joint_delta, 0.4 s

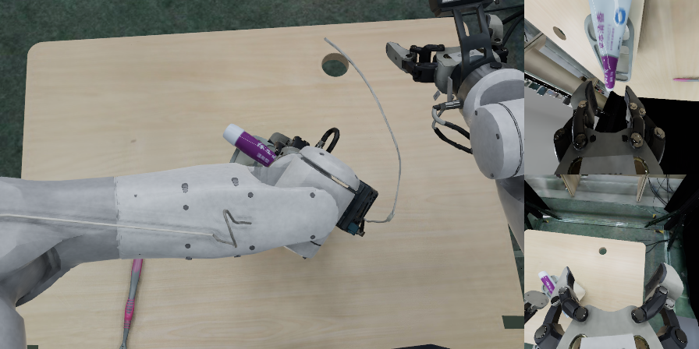R joints -60 -56 75 -113 -58 18 76, 563 -238 297, 82 13 -55, 14 -99 -2, 126. L joints 10 -83 5 -93 43 -36 -84, 442 -22 178, 49 8 -87, -74 57 -36, 50. Camera 118 20 1057, 33 -2 -94, -7 -100 0

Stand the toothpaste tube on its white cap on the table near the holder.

L463474542513487507516499
